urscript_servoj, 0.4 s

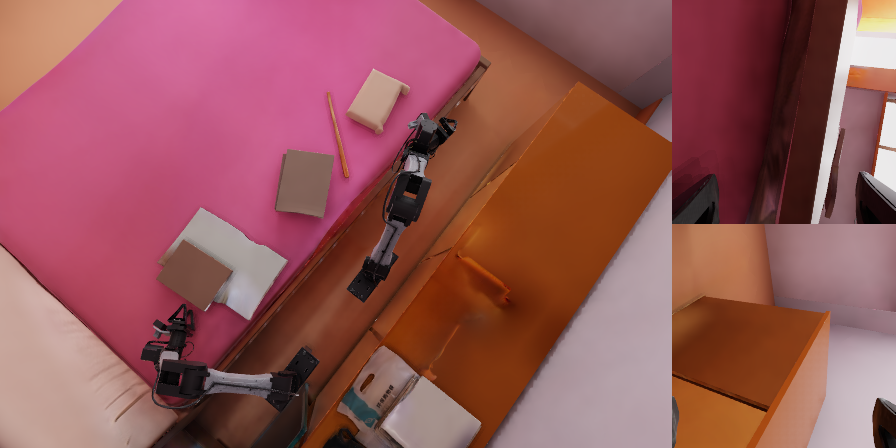R joints -72 127 77 20 28 -75, 103 -801 436, -21 -88 -44, -10 -42 90, 98. L joints 30 161 97 -15 69 -14, 474 317 243, 52 -78 -36, 24 -28 93, 67. Camera 56 -87 1728, 12 -15 -98, -79 -62 0
servoj([-1.2525, 2.2138, 1.3406, 0.3535, 0.4916, -1.3091]) # right
rq_move(1) # right
servoj([0.5178, 2.8042, 1.6894, -0.2638, 1.1959, -0.2505]) # left
rq_move(82) # left

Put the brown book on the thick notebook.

rq_move(0) # right
servoj([0.5066, 2.8320, 1.6963, -0.1782, 1.2570, -0.2813]) # left
rq_move(80) # left
